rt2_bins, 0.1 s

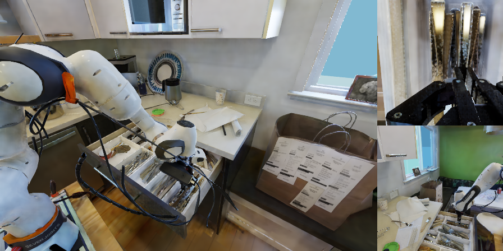R 468 -215 -105, -10 -1 -99, -14 99 0, 12. Camera 143 -556 535, 62 58 -53, 67 -74 -2

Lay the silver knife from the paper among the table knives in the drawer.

0 128 128 124 128 128 128 255
